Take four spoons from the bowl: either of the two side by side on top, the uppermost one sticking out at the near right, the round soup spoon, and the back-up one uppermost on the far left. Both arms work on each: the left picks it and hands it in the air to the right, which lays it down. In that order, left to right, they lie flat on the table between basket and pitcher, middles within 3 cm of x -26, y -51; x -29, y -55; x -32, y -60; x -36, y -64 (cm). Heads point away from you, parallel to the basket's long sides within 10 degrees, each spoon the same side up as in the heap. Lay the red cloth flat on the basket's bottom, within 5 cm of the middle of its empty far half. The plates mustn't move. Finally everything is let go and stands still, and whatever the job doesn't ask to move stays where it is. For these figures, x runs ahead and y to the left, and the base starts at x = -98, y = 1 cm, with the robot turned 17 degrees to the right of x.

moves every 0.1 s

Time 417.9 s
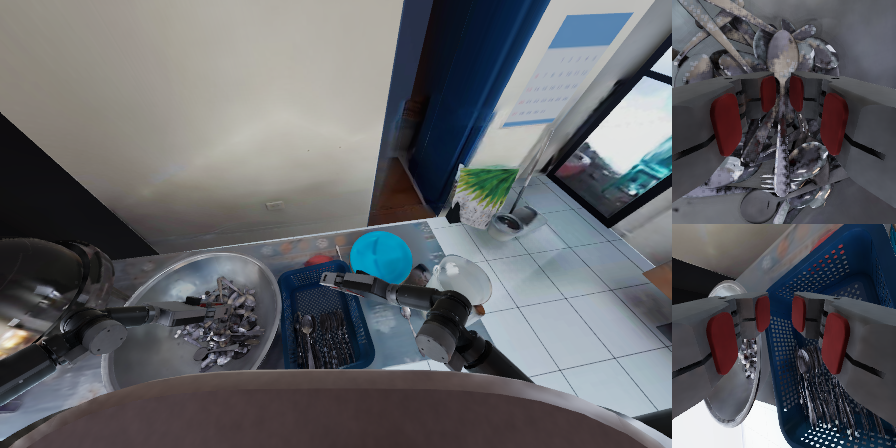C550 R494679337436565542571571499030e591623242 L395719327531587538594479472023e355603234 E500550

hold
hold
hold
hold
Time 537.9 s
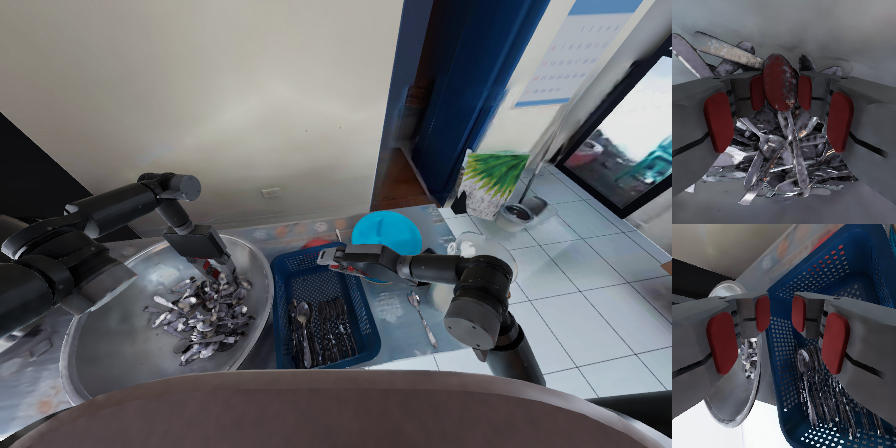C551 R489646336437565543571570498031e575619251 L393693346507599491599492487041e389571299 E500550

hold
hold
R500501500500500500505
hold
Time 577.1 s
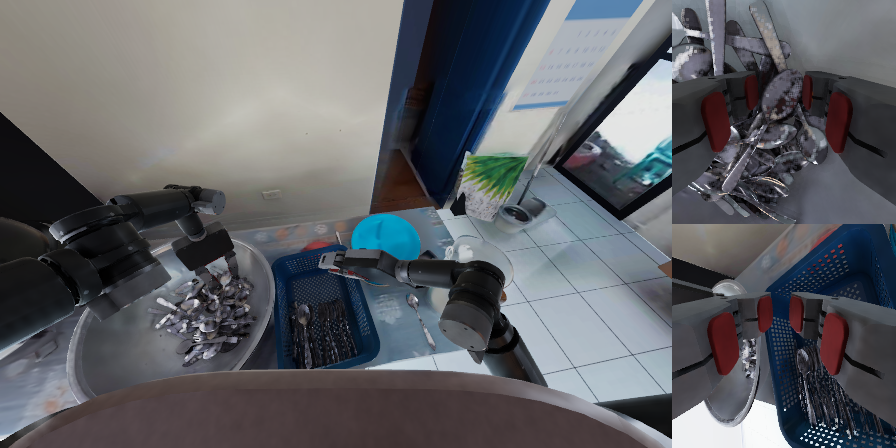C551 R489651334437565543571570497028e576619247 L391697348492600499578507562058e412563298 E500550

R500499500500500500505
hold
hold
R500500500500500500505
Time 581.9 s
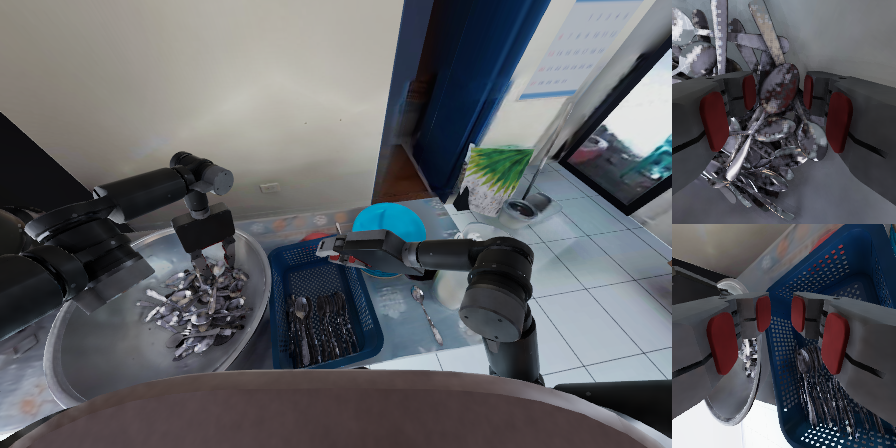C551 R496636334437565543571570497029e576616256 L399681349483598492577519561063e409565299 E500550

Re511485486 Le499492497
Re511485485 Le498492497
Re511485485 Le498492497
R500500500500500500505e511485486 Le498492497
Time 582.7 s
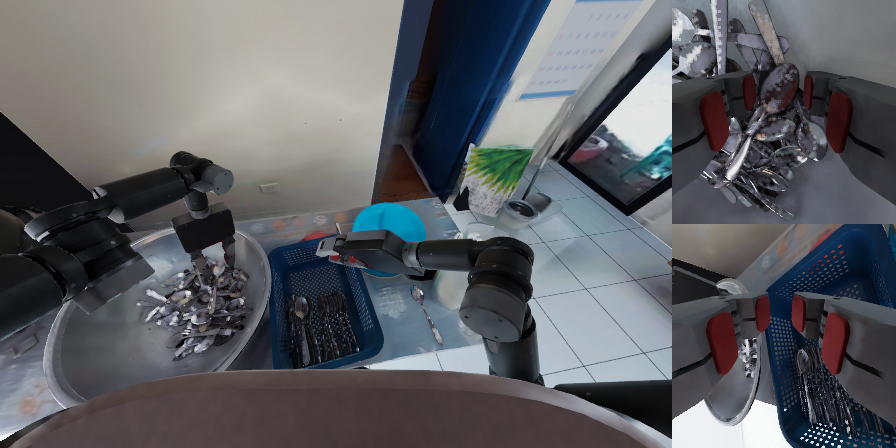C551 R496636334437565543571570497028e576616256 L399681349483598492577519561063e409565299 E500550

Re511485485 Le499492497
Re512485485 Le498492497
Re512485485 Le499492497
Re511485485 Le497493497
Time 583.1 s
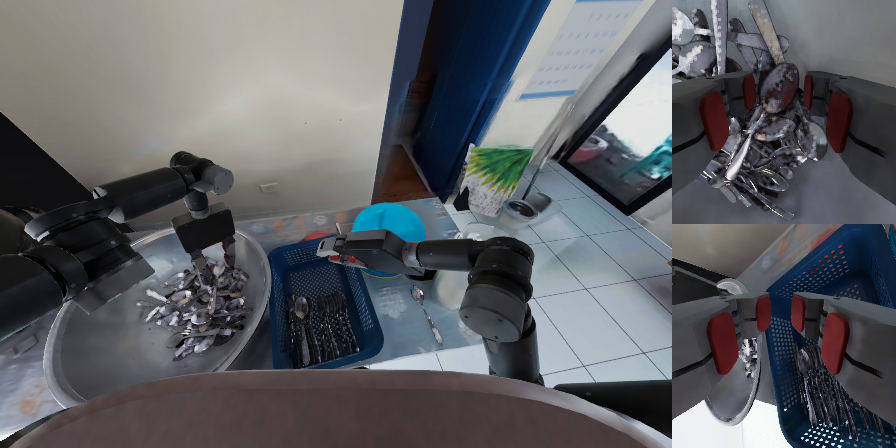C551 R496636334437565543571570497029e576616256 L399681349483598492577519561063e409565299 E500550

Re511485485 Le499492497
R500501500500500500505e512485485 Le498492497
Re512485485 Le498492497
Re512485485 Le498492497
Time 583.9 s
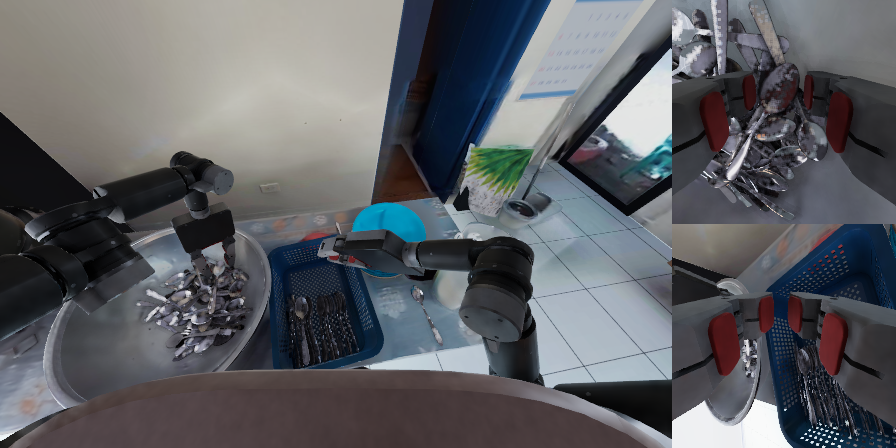C551 R496636334437565543571570497027e576616256 L399681349483598492577519561063e409565299 E500550

R500501500500500500505e511485485 Le498492497
Re511485485 Le497493497
Re512485485 Le499492497
Re512485485 Le498492497
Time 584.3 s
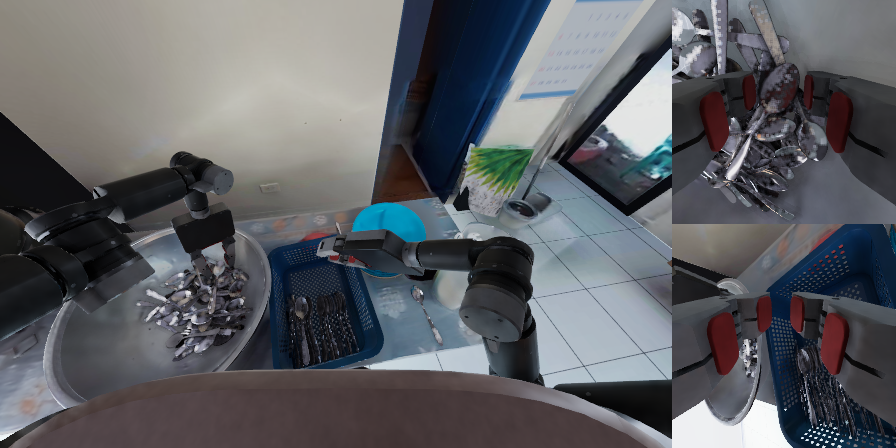C551 R496636334437565543571570497029e576616256 L399681349483598492577519561063e409565299 E500550

Re511485485 Le498492497
Re511485485 Le498492497
Re512485485 Le498492497
Re512485485 Le497493497
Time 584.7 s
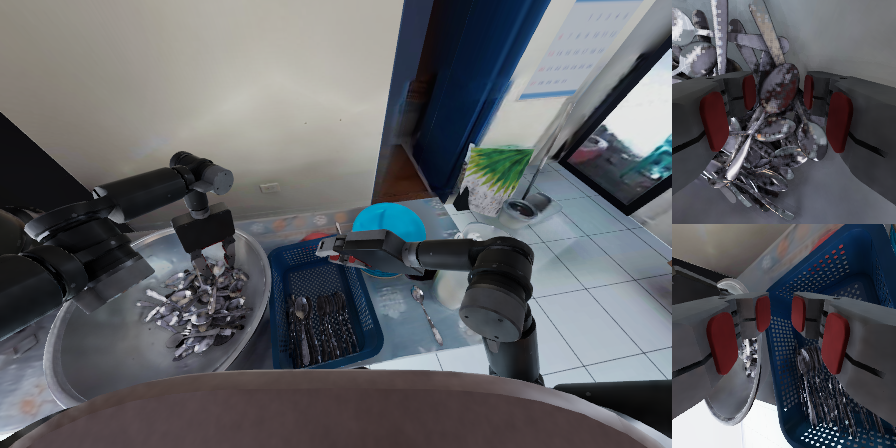C551 R496636334437565543571570498030e576616256 L399681349483598492577519561063e409565299 E500550

Re511485485 Le499492497
Re511485485 Le498492497
Re512485485 Le498492497
Re512485485 Le498492497
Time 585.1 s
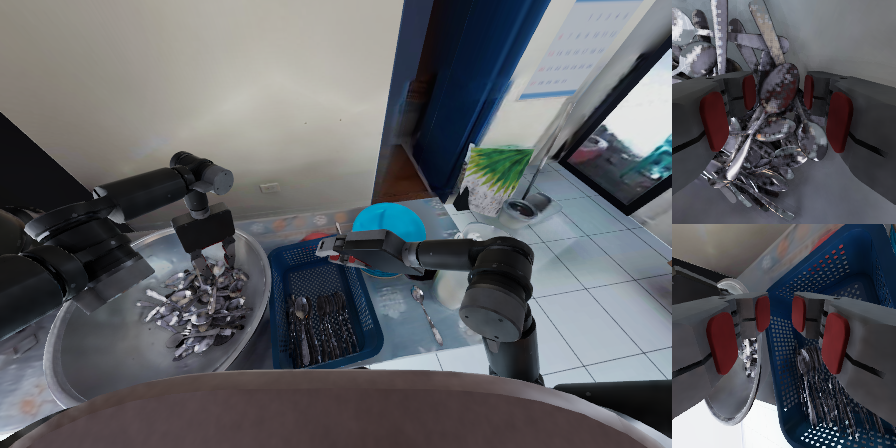C551 R496636334437565543571570498029e576616256 L399681349483598492577519561063e409565299 E500550

Re511485485 Le499492497
Re511485485 Le497493497
R500500500500500500506e512485486 Le498492497
Re512485486 Le498492497
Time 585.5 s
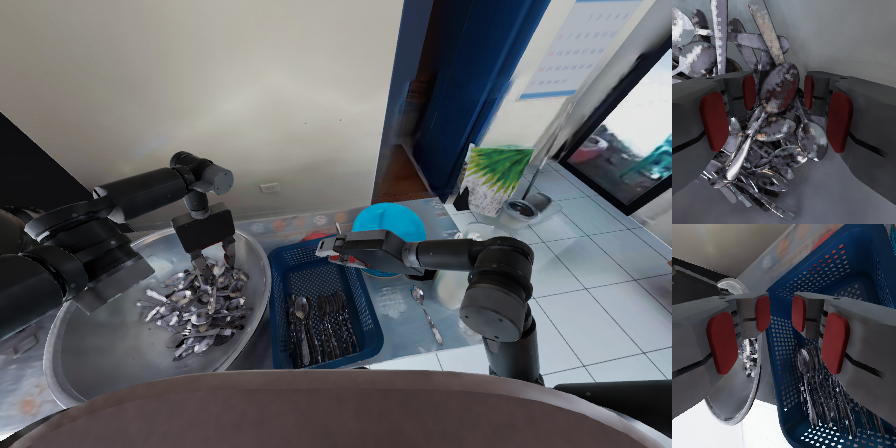C551 R495636334437565543571570498027e576616256 L399681349483598492577519561063e409565299 E500550

Re511485485 Le498492497
Re511485485 Le498492497
Re512485485 Le499492497
Re512485485 Le498492497
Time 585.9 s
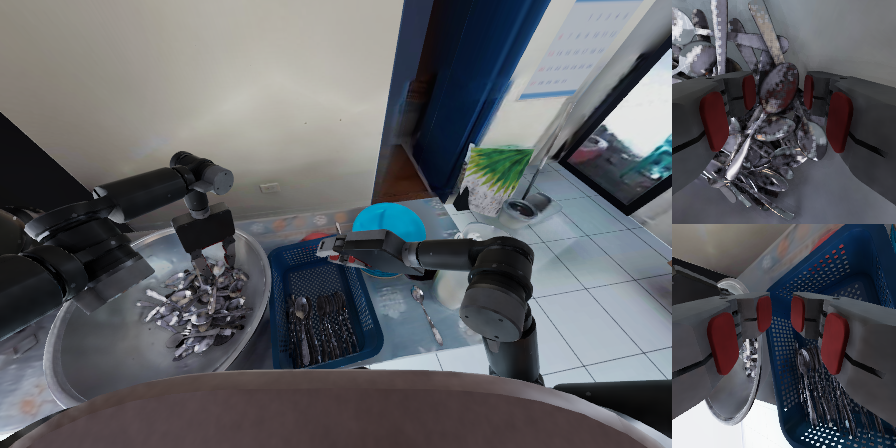C551 R495636334437565543571570498028e576616256 L399681349483598492577519561063e409565299 E500550

Re511485485 Le499492497
R501501500500500500505e511485485 Le498493497
L500500499502500498500
L500500498504500495500
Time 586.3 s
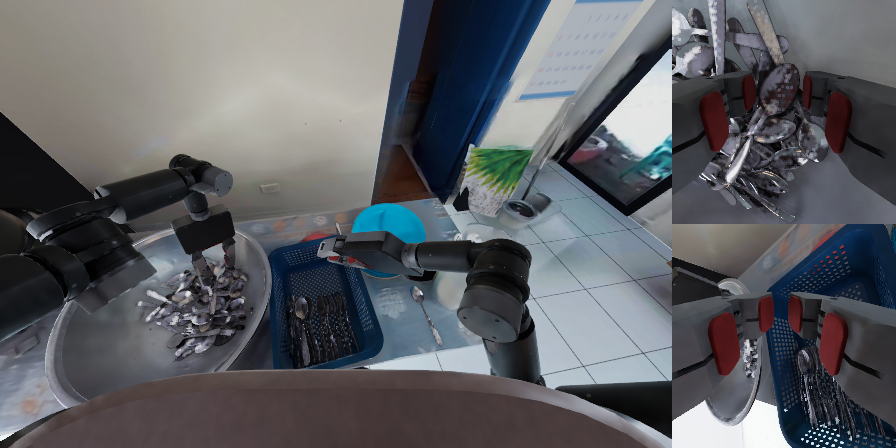C551 R490636332437565542571570499025e572615253 L393682345485599492577517562062e407562296 E500550

L500497498503500497500e535466497
L501496498504500497494e525474496
L502498499504501495500
L502498498502500497509
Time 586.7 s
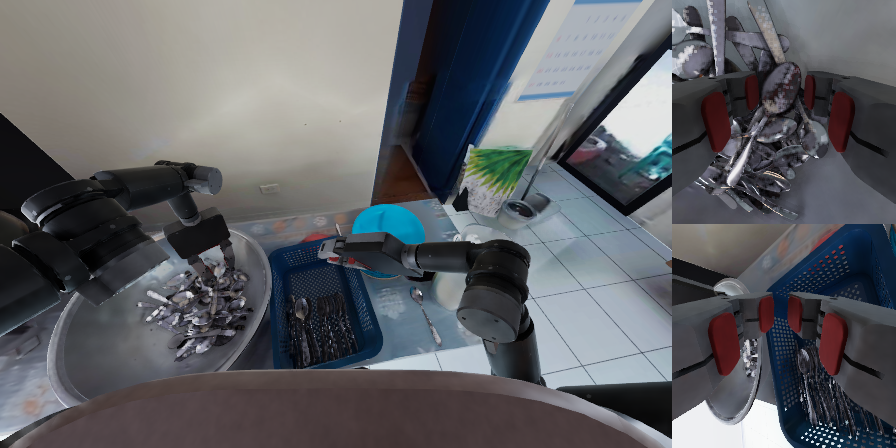C551 R490637332437565542571570498023e573616253 L393683345490599497578509562059e416553295 E500550

R500501500500500500507 L501499500
hold
L501499500500500500508
hold
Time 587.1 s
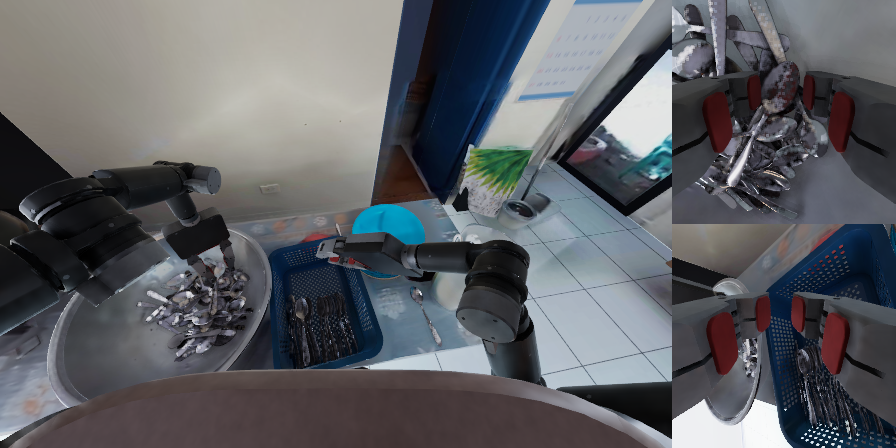C551 R490637332437565542571570499030e573616253 L393683344490600498577509563054e417552295 E500550

hold
L501500501500500500506
hold
R500499500500500500505
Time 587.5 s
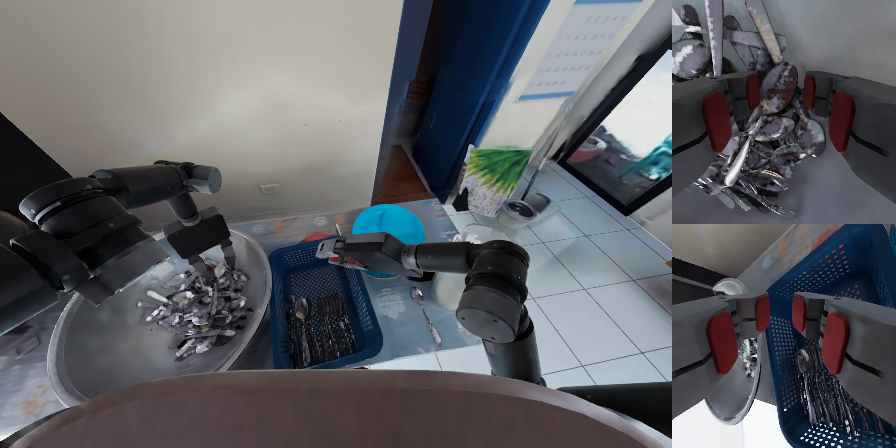C551 R490637332437565542571570499030e573616253 L394682345491600498577508563057e417552295 E500550

L500499500500500500505
hold
hold
hold
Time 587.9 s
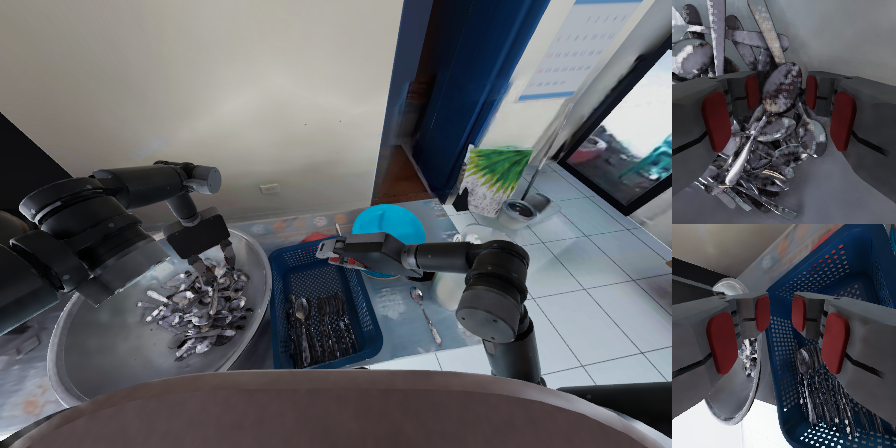C551 R490637332437565542571570498031e573616253 L393682345490600498577509563059e417552295 E500550

hold
hold
hold
hold
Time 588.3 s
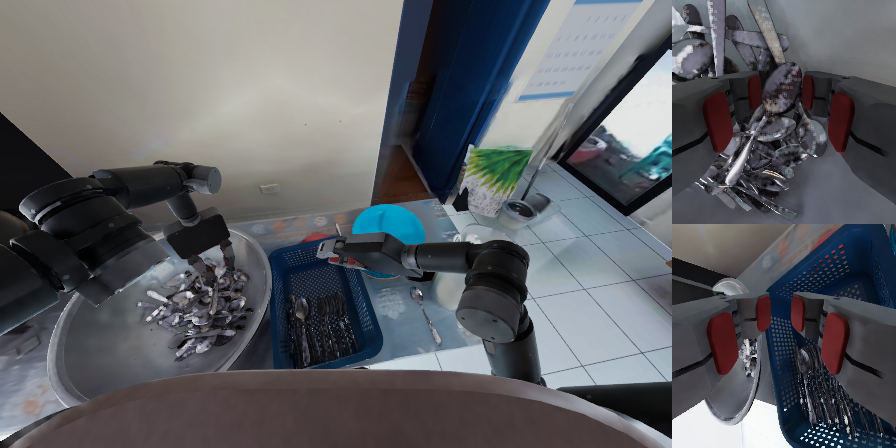C551 R490637332437565542571570498026e573616253 L393682345490600498577509563055e417552295 E500550

hold
R501499500500500500506
hold
L500499500500500500506
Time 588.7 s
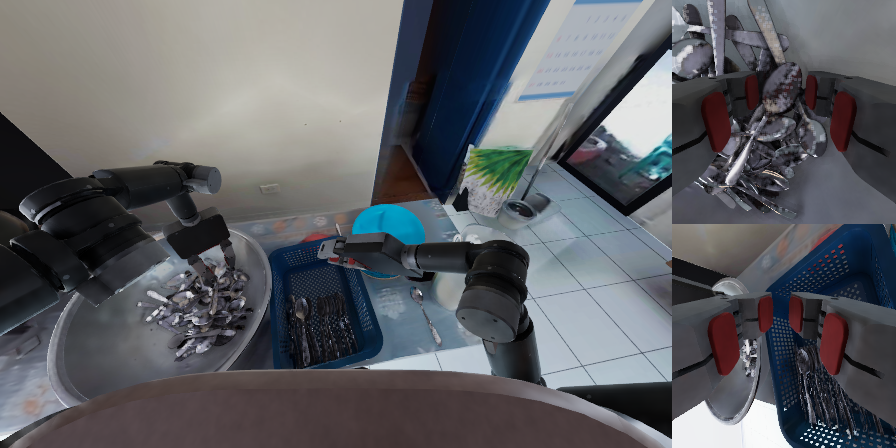C551 R490637332437565542571570498024e573616253 L393682345490600498577509563060e417552295 E500550

hold
hold
L500500500500500500507
hold
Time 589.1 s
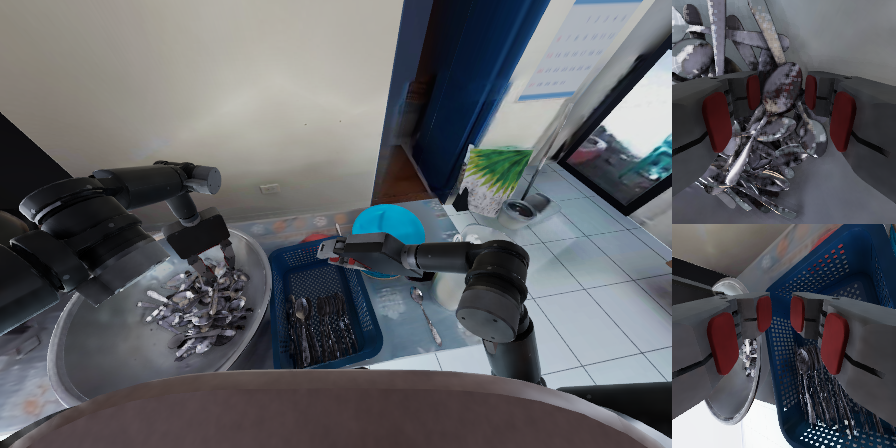C551 R490637332437565542571570498027e573616253 L393682345490600498577509563057e417552295 E500550

L501500501
L501501501500500500506
hold
R500500500500500500505 L500501500
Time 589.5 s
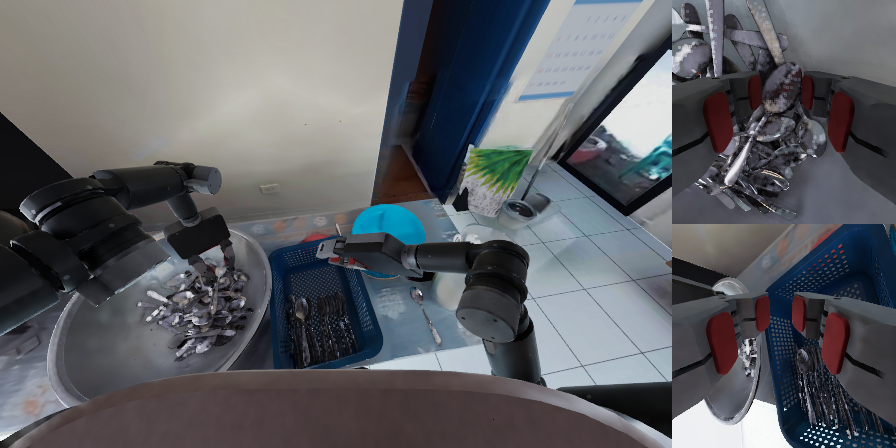C551 R490637332437565542571570498030e573616253 L394683345491600498577508563055e417552295 E500550

L501502500500500500506
hold
L501501501
L500501501500500499506
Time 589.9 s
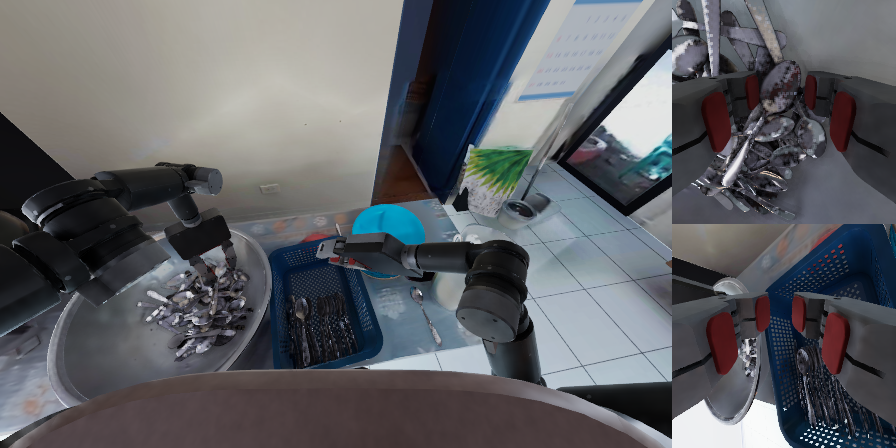C551 R490637332437565542571570498031e573616253 L394684345491600498577508563058e417553295 E500550

hold
hold
R500499500500501500505 L501500500500500500507
hold
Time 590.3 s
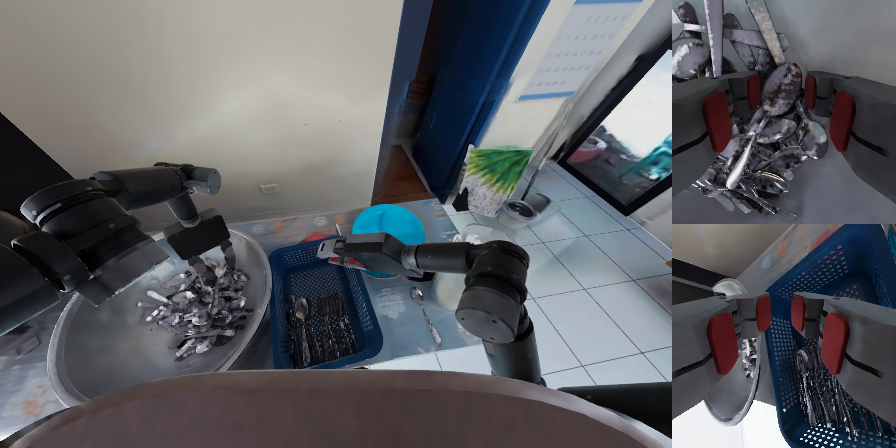C551 R491637332437565542571570498026e573616253 L394684345491600498577508563054e416553295 E500550

hold
L500500500500500500506
hold
hold
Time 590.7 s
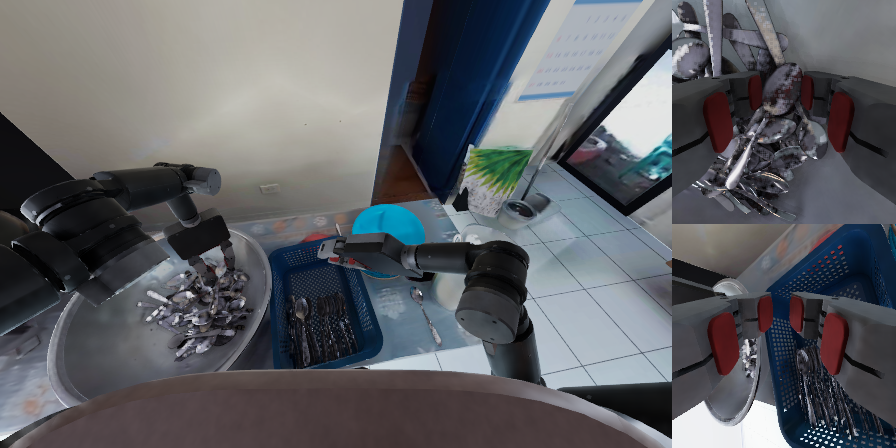C551 R490637332437565542571570498025e573616253 L394684345491600498577508563051e416553295 E500550

L500499501500500500506
hold
hold
L500499500500500500507
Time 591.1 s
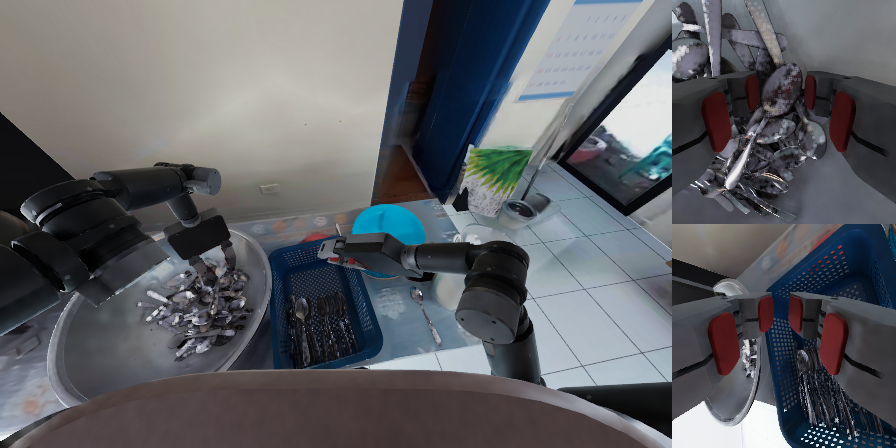C551 R490637332437565542571570498027e573616253 L394684345491600498577508563056e416553295 E500550

R500499500500500500505
hold
L501500500500501500506
hold
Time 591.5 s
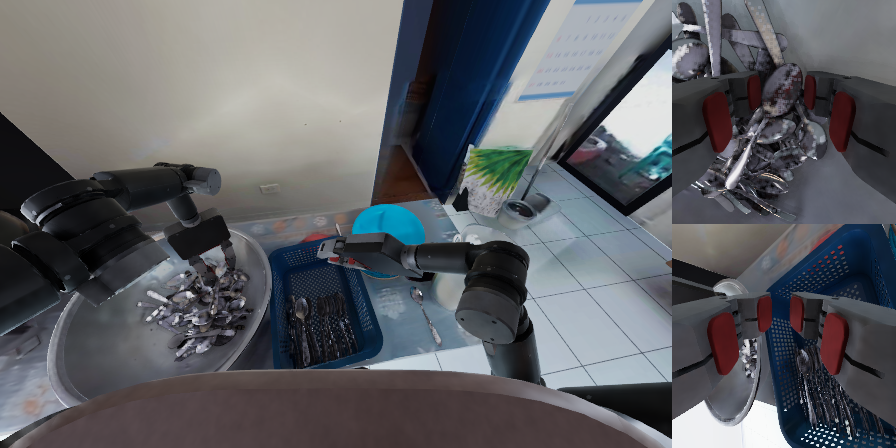C551 R490637332437565542571570498026e573616253 L394684345491600498578508563055e416553295 E500550

hold
L500499501500500500507
hold
R501499500500500500505
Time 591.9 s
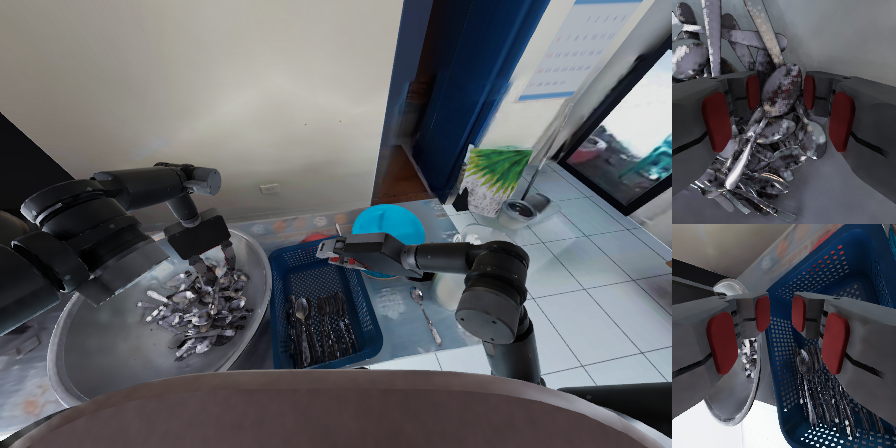C551 R490637332437565542571570498031e573616253 L394684345491600498578508563056e416553295 E500550

R501500500
hold
hold
hold
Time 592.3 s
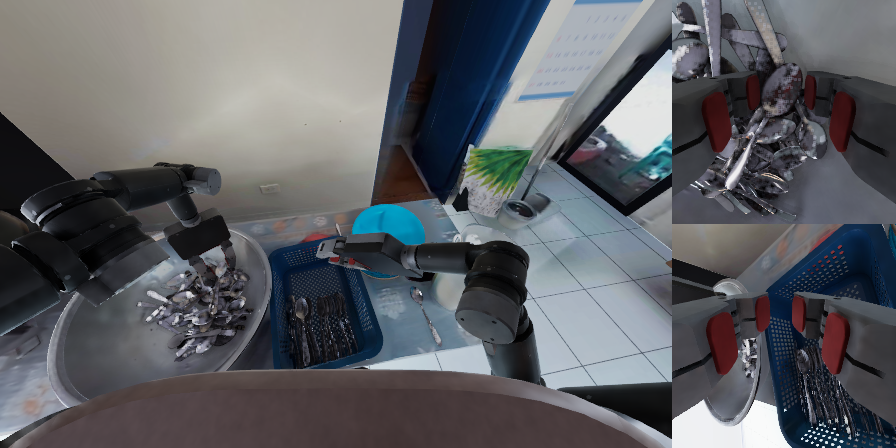C551 R490637332437565542571570498030e573616253 L394684345491600498578508563055e416553295 E500550

hold
hold
R500499501500500500505
hold
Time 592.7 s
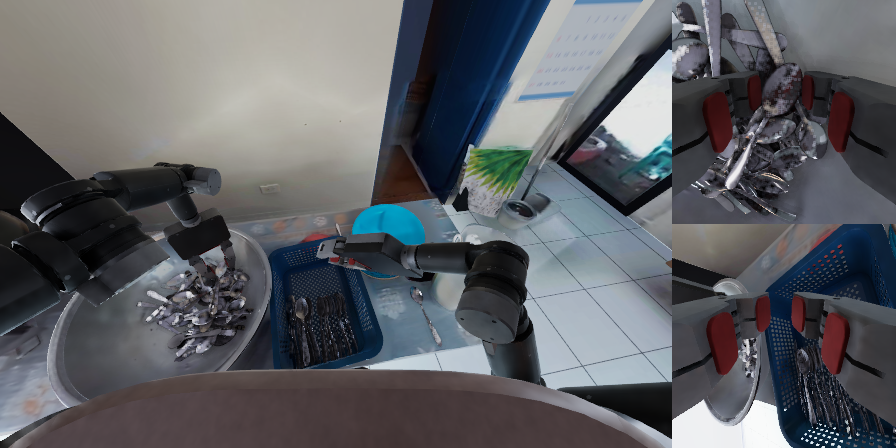C551 R490638332437565542571570498030e573616253 L394684345491600498578508563052e416553295 E500550

hold
hold
hold
L501499500500500500506
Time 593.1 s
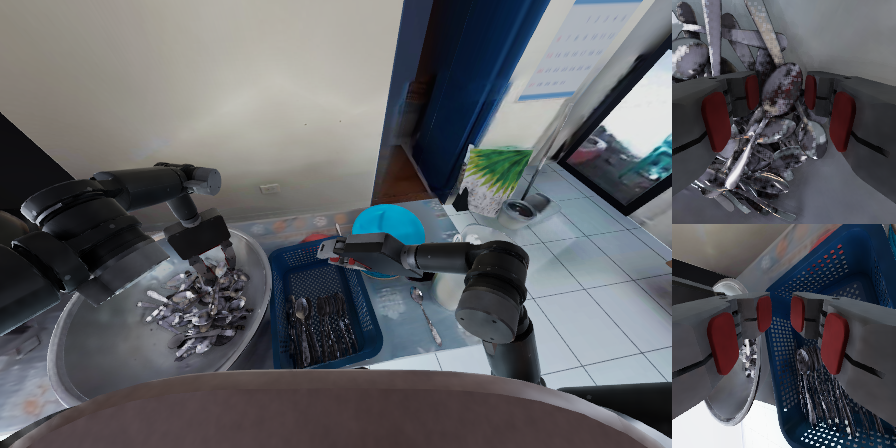C551 R490638332437565542571570498025e573616253 L394684345491600498578508563057e416553295 E500550

hold
R500499500500500500506
L500500500500500500507
hold
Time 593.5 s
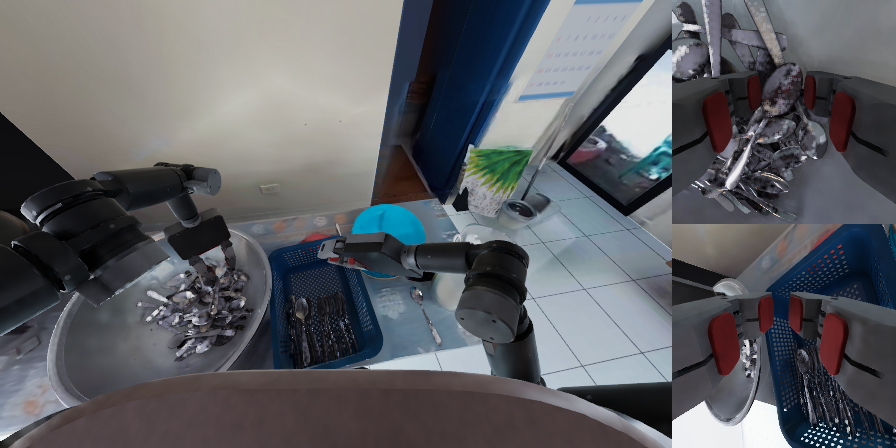C551 R490637332437565542571570498024e573616253 L394684345491600498578508563055e416553295 E500550

hold
L500499500500500500507
hold
hold
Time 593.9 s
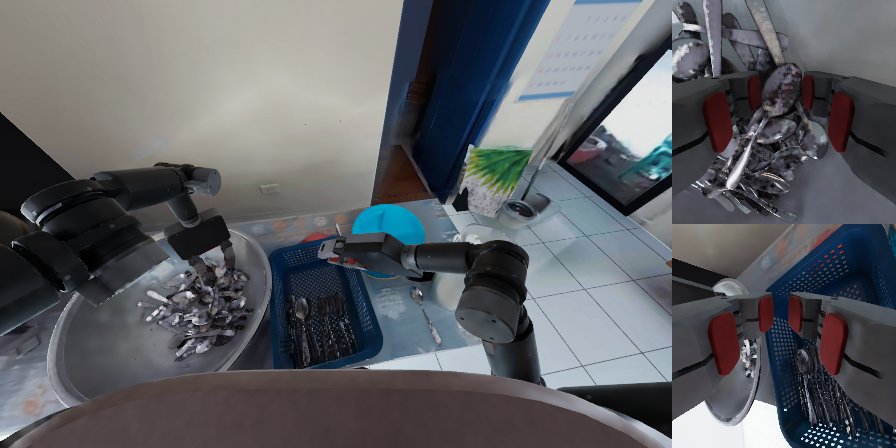C551 R490637332437565542571570498023e573616253 L394684345491600498578508563052e416553295 E500550

R501500500500500500506 L501500500500500500507
hold
hold
R500499500500500500505
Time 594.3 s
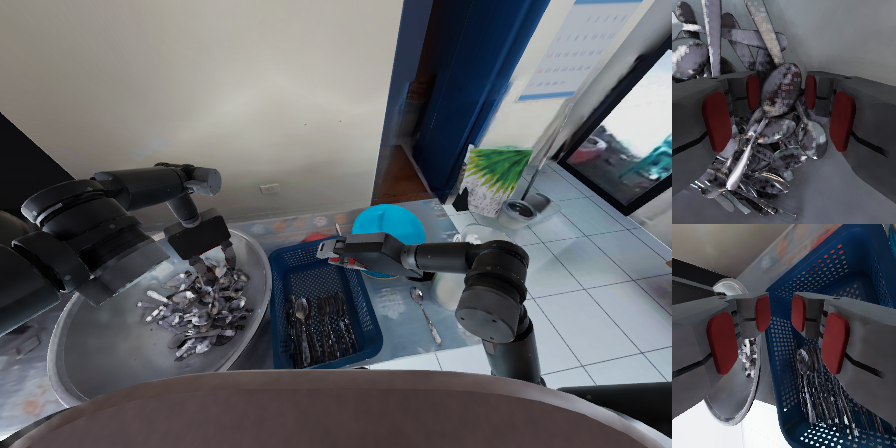C551 R490638332437565542571570498030e573616253 L394684345491600498578508563056e416553295 E500550

hold
hold
hold
R500500499500500500505
